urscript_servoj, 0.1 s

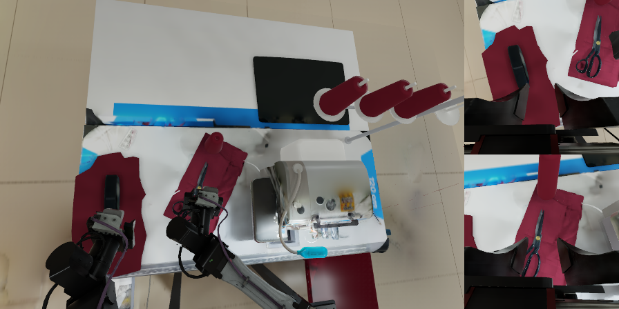R joints 52 145 128 -31 52 40, 466 146 94, 87 -17 -46, -18 -98 2, 62. L joints 30 93 63 -17 31 29, 392 386 125, 76 -17 -63, -21 -98 1, 56. Camera 447 202 852, 19 -20 -96, -4 -98 20
servoj([0.9022, 2.5329, 2.2373, -0.5466, 0.9024, 0.7039]) # right
rq_move(72) # right
servoj([0.5164, 1.6285, 1.1019, -0.3018, 0.5448, 0.5027]) # left
rq_move(90) # left

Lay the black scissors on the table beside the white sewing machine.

servoj([0.9028, 2.5965, 2.2995, -0.5612, 0.9055, 0.7244]) # right
rq_move(74) # right
rq_move(92) # left
